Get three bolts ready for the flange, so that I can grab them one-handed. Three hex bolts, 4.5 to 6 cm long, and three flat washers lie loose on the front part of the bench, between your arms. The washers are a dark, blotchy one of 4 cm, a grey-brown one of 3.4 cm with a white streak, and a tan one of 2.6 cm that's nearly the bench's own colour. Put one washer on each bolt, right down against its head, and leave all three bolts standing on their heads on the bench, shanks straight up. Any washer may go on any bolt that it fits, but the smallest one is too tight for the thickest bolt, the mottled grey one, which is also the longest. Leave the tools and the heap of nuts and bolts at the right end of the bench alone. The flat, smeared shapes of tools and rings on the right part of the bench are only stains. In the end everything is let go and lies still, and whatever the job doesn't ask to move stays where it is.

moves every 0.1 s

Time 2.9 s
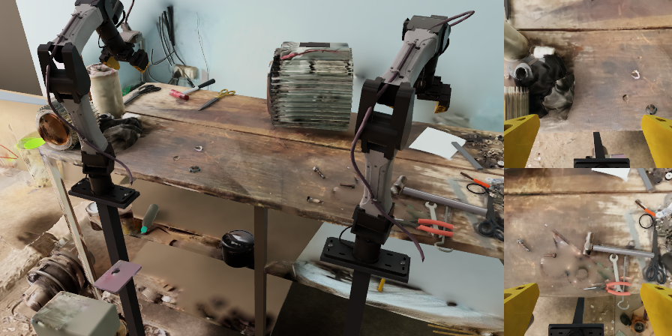C532 R603609498520588543593497463094 L398608582518587546593501462094

R495508502497495501500 L507509501498501501500
R490516505494490502500 L514518502497503501500
R483532510487480504488 L528535503494505503490
R476545514482471505488 L538547504492507504490
R472553518479465504485 L545558504489507506487
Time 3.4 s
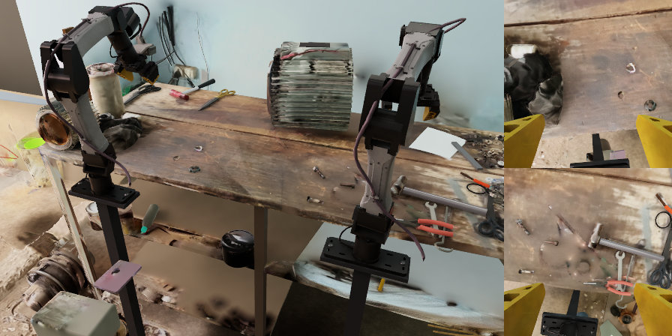C532 R599619501509594533598497482080 L409620582519591536588500453083

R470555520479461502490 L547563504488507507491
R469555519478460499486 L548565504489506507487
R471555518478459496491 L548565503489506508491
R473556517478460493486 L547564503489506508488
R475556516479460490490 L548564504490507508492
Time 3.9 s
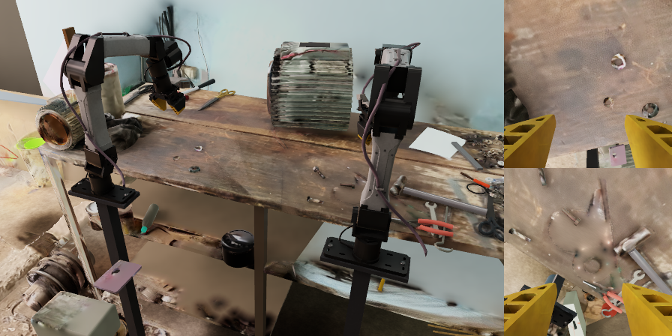C532 R585641510499600504594500535057 L430649584513598517581500441062

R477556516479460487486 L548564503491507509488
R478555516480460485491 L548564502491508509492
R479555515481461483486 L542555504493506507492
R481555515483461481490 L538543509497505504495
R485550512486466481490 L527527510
